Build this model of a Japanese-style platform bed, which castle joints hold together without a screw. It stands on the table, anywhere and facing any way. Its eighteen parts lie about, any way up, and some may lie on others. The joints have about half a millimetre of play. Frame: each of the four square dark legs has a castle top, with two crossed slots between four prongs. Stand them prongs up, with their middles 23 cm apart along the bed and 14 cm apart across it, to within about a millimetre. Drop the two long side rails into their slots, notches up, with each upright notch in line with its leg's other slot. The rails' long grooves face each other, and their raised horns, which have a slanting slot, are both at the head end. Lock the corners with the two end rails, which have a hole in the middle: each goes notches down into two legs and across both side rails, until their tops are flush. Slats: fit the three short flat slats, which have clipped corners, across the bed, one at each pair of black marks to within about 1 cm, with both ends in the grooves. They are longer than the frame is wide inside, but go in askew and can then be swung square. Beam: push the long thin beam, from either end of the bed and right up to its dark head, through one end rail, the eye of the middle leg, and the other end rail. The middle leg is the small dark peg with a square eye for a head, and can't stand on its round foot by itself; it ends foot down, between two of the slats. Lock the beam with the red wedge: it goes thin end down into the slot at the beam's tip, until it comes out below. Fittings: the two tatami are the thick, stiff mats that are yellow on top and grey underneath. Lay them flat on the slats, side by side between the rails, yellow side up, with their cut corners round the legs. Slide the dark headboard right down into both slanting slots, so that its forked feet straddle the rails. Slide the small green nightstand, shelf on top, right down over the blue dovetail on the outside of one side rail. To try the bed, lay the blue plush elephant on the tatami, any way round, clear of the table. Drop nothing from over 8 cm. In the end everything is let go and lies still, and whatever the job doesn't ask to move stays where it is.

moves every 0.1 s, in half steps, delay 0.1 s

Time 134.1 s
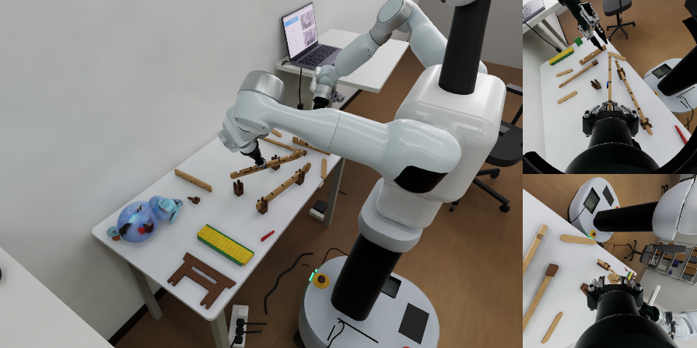C542 R548701522469567433507431428047e622581547 L501707494530586541546525415010e497584397

R522494522504506499500e538492503 L484510537489482488490
R503494505 L481514539486476486490
L478514546484474484491
L478516539486476486490e507556532
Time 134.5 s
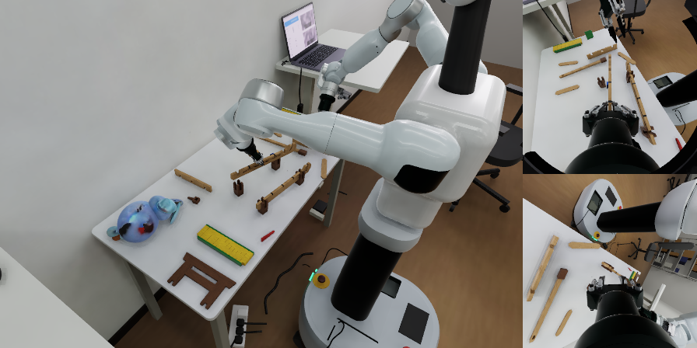C542 R552700526467570436503433425047e629579547 L498710501533587538560512421010e498591403

L483512528492484491490e503546515
L493514519497492495490
L498518511499496498490
L501520509499496498490
